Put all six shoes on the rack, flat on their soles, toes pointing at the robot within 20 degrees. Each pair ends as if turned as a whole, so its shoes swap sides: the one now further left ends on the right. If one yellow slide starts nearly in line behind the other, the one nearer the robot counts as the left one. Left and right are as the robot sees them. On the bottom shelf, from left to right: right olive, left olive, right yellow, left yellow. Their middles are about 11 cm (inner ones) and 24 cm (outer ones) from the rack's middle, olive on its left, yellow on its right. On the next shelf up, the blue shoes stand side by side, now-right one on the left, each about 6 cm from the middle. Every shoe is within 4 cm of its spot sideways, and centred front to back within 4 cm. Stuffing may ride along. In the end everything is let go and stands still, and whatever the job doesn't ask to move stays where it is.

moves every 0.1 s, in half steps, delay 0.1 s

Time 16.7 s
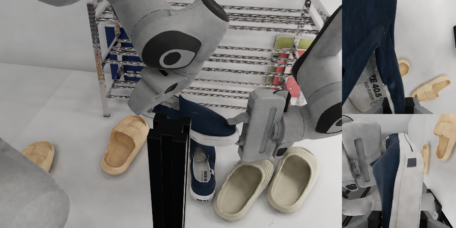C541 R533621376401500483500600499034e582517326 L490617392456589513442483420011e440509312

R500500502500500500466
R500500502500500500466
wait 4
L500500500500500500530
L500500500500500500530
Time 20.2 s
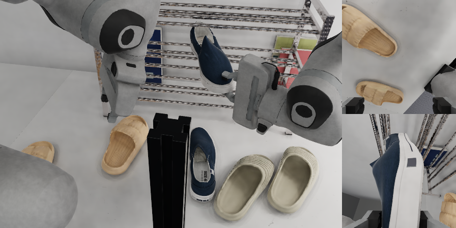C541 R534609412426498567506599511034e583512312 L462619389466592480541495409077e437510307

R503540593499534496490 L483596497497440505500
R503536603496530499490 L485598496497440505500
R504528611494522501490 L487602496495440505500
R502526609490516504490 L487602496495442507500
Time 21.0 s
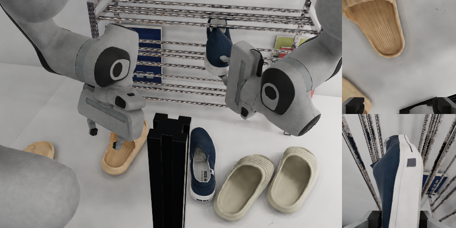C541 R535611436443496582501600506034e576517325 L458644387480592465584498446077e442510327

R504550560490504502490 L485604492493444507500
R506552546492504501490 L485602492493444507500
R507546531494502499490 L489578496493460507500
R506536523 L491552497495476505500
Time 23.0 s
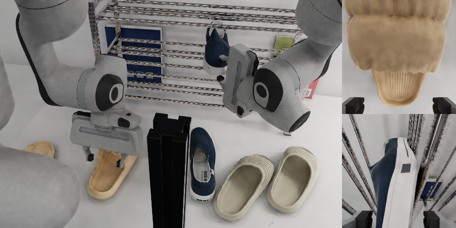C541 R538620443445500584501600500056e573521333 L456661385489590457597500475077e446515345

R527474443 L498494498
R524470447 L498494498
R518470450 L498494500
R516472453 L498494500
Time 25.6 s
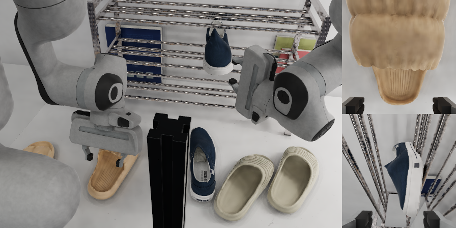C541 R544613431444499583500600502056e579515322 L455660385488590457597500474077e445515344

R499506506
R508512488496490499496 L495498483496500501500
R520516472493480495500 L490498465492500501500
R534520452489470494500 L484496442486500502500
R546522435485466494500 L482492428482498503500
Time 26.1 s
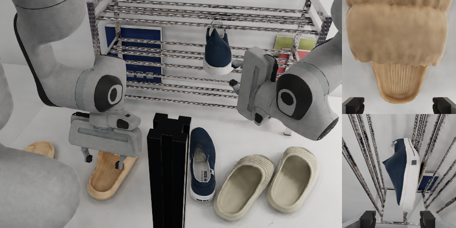C541 R544616428436503577505600500051e580515322 L454661382488589455597500474077e445515344

R554518424483464493500 L479488420479498506500
R553512418485462492500 L478486418479500506500
R553504414487462492500 L481486420479500506500
R551500414487462492500 L481486422480500503500
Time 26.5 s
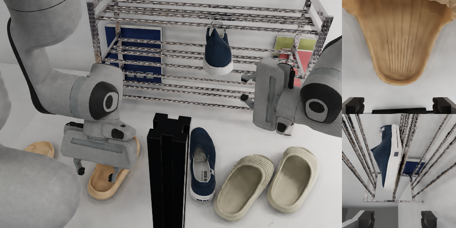C541 R552622418421514560513599494051e584515322 L451660370486584447597500475077e444514341

R548498413488462492500 L487486447484500503500
R549498415488462490500 L493488471490500502500
R547498417490464489500 L496490490
R547500419490464488500 L500490498
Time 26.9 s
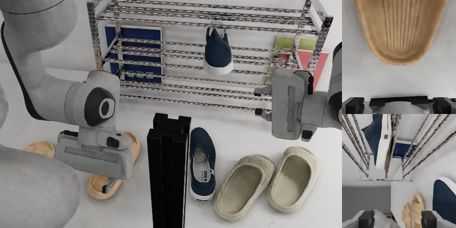C541 R559625406411523539522597493051e588514320 L450660364485581443597500475077e444513339

R547500419492464487500 L500492498
R547500419494462487500 L500492498
R548498421494462487500 L500492500
R549498427495464485500 L501494504
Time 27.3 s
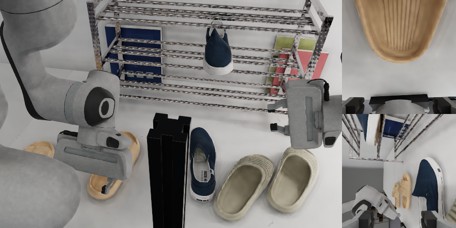C541 R566629393407532517532595495051e590514319 L449659363485580442597500475077e444513338

R535492454498476488500 L501496504
R530490462500478490500 L501500506
R527488465500478490500 L503500506
R529490465500478490500 L503502504
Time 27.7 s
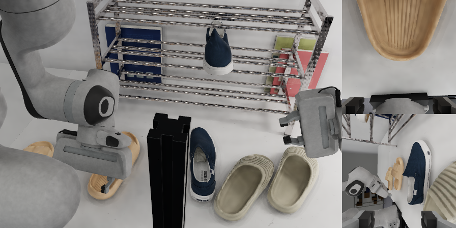C541 R571631384408538502538592498051e592514318 L449659363485580442597500475077e443513338

R525488478503486493500 L503502504
R523486482503488495500
R522486484505488495500
R520486486505490495500
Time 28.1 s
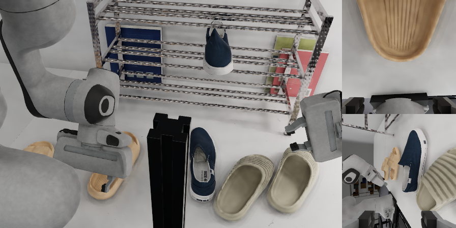C541 R574632379409542493542591501051e592514318 L450658363485580442597500475077e444513338

R518486489505490495500
R516486489505492495500
R516486489508492497500
R516484489508492497500
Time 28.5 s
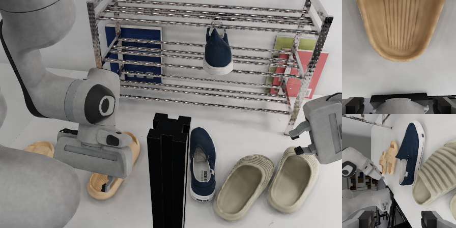C541 R575633377411544487544590503051e593514318 L450658363485580442597500475077e444513338

R515484493508494497500
R512482498506498499500
R509480503506500499500
R507480505506500501500
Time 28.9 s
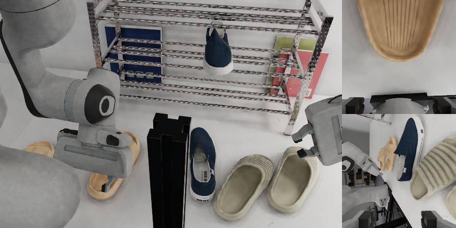C541 R576633375412545485545589504051e593514317 L450658363484580442597500475077e444513338

R507480505506502501500
R507480505506502501500
R507482505
R503486504
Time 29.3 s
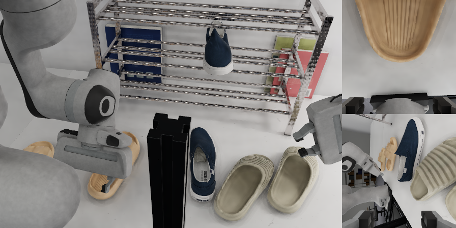C541 R577632376412545486545589506051e593513316 L449659363484580441597500475077e444513338

R498494500
R496500499
R493506497
R495508495
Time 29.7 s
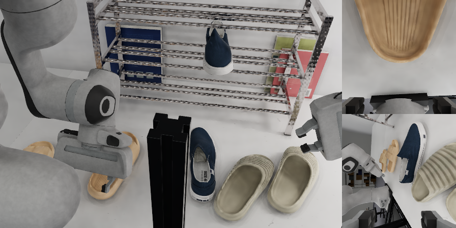C541 R578630376412545487544589508051e594513314 L450659363484580441597500475077e444513339

R497508496
R499506496
R502506498
R502504500
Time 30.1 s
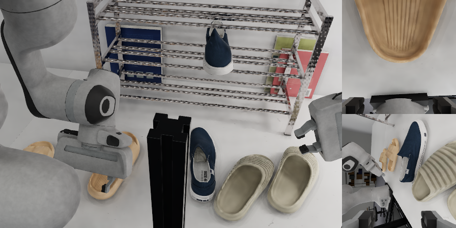C541 R577630376412545486544589507051e594513314 L450659363484580441597500475077e444513339

R502504502
R500504502
R500504502
R500504502 L500516500
R500504502 L500534500
R500504502 L500558500
L500578500
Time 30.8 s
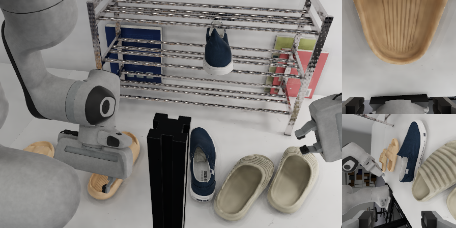C541 R577631375412545487545589507051e594513314 L450661364485580442597500475077e445514342

L501586508
L505586517
L510566537
L515546552
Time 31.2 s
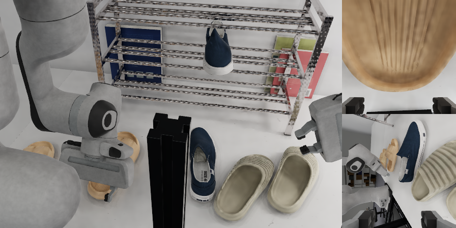C541 R577631376412545487545589507051e594513314 L450672365485580442597500475077e447519353

L517528556
L517516552
L512506533
L507502515
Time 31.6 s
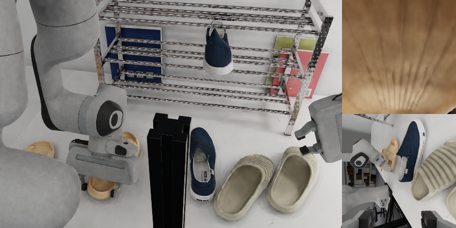C541 R577631375412545486545589506051e594513315 L452675372485580442597500475077e449523360

L503500506
hold
hold
hold
hold
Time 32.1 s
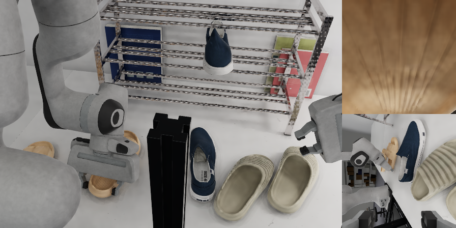C541 R577631375412545486545589506051e594513315 L452675373485580442597500475077e449524361

hold
L502500500500500500460
L502500500500500500460
L502500500500500500460
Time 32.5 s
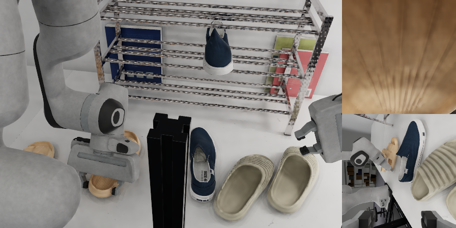C541 R577631375412545486545589506051e594513315 L452675373485580442597500475076e449524361

L502500500500500500460
L500500500500500500460
L499468492
L495436485
L512412496502514500490
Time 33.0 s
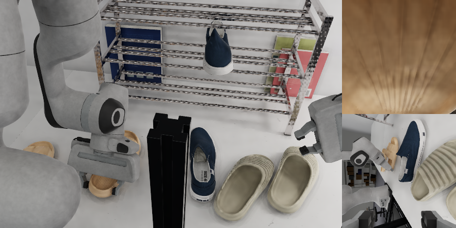C541 R577631375412545486545589507051e594513315 L452674372485579440597500475076e449523359

L528392511508530497490
L543392525512544496490
L548398531513554496490
L550412534512560498490
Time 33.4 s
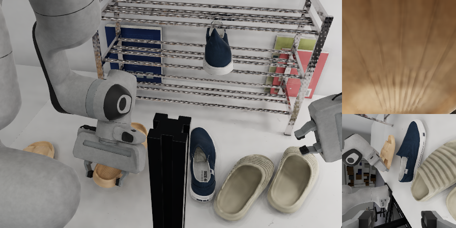C541 R577631376412545486545589507051e594513315 L459662375478580444592497461076e449518350

L548424534510562498490
L546432535508562499490
L545438537508560499490
L545440537508560501490
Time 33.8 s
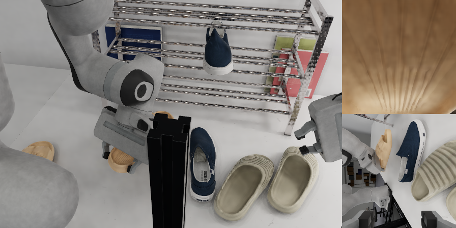C541 R577631376412545486545589507051e594513315 L468653380466582454577496436076e451515342

L545440537506560501490
L546444535506562501490
L546446535506562501490
L548452532507562503490
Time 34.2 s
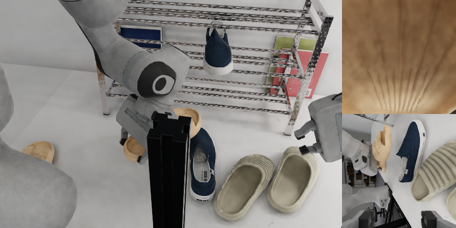C541 R577631376412545486545589507051e594513315 L477648385456583466555495417076e453514340

L548454531507562505490
L550460530507560505490
L554466530507560505490
L556470529505560507490
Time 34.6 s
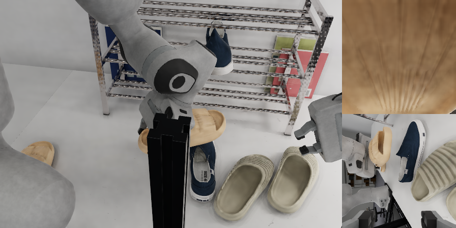C541 R577631376412545486545589507051e594513315 L487643388448583481529496404076e455514338

L560474529505560507490
L564478530505560507490
L570480531505560507490
L574482532505560507490
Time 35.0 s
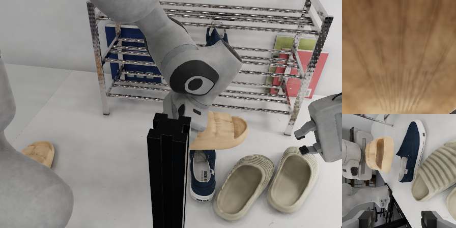C541 R577631376412545486545589507051e594513315 L497640391444583498501497400076e458515338

L577480534505560507490
L553484528505542507490
L549484526505538507490
L545484525507536505490
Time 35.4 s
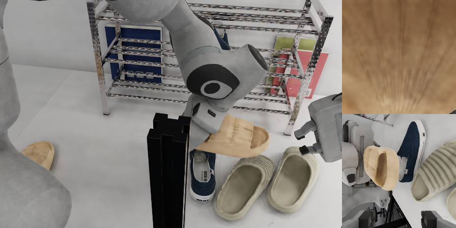C541 R577631376412545486545589507051e594513315 L507638394444582511477498403076e461516339

L543482525507536505490
L534484521507530505490
L532486519507526503490
L528486520507524503490
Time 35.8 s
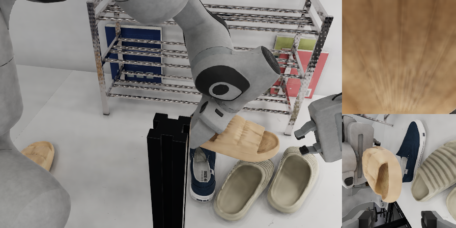C541 R577631376412545486545589507051e594513315 L513637395445581519464498407076e463517339

L525486518507522503490
L523488518507520503490
L523488516507520503490
L523488516507520503490
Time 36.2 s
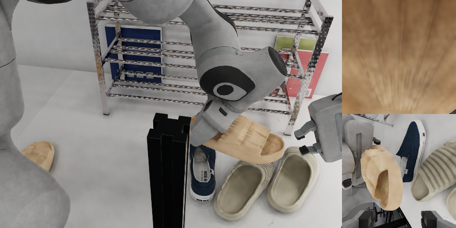C541 R577631376412545486545589507051e594513315 L516636396446581523458497409076e463517340

L523488516506520501490
L519490515508516501490
L513490514508512501490
L508492513506510501490
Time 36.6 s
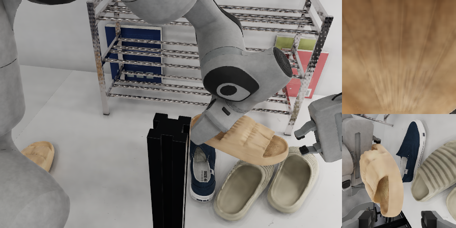C541 R577631376412545486545589507051e594513315 L518636397447581526453498412076e464517340

L506494511506508501490
L504494512506508501490
L504494512506508501490
L504494510506506499490
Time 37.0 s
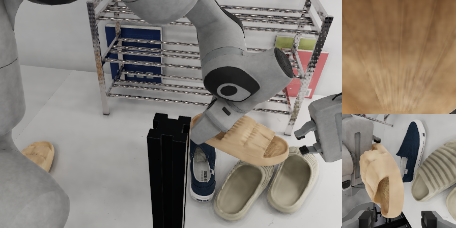C541 R577631376412545486545589507051e594513315 L519635398447580528451498413076e464518340

L503496506
L501496504
hold
L496498503
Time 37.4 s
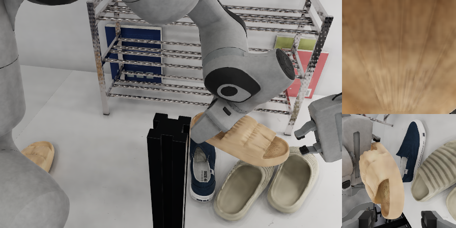C541 R577631376412545486545589507051e594513315 L519635398448580530449499414076e464518340

L496498501
hold
L498498498
L497498496
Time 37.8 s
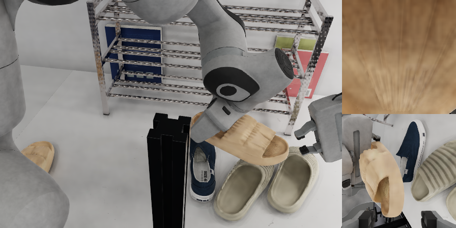C541 R577631376412545486545589507051e594513315 L519635399448580530450500414076e464518340

L497498496
L497498496
L498498498
L496498499
R486506498 L496498499
R473512498502498498500 L496498499
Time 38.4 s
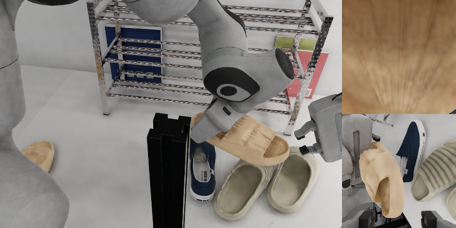C541 R577631376412545487545589507051e593513315 L519635399448580530450500413076e464518340

R467516497 L496498499
R466520493 L496498499
R468522491 L496498499
R474522488 L498500498
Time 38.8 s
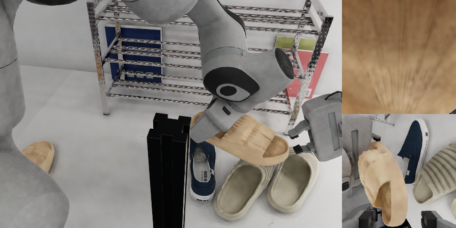C541 R573632377412545486544589507051e592513316 L519635399448580530450500413076e464517339

R476522488
R482518489
R482518487
R482518487
